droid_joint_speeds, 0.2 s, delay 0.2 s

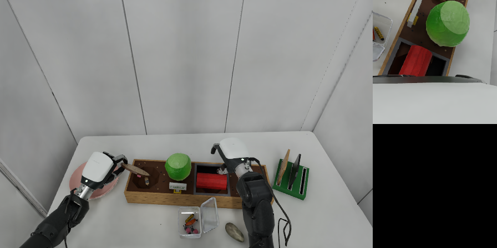R joints -31 3 1 -17 -85 3 60, 526 -78 174, 21 55 -81, 90 21 37, 58, tips -62 113 176, -56 193 166, -41 122 106, -58 127 97, -85 124 93. L joints -31 51 -51 24 33 -12 40, 551 267 130, 60 -43 -68, 56 -37 74, 5, tips -7 147 177, -6 170 178, 5 124 115, 24 129 113, 45 130 116. Camera 13 36 834, 74 -1 -68, -2 -100 -1

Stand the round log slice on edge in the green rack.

[0.00, 0.00, 0.00, 0.00, 0.00, 0.00, 0.00, 0.34, 0.000, 0.000, 0.000, 0.000, 0.000, 0.000, 0.000, 0.000, 0.000, 0.000, 0.000, 0.000, 0.000, 0.000, 0.000, -0.05, 0.08, 0.02, -0.15, -0.08, 0.06, -0.12, 1.00, 0.000, 0.000, 0.000, 0.000, 0.000, 0.000, 0.000, 0.000, 0.000, 0.000, 0.000, 0.000, 0.000, 0.000, 0.000]
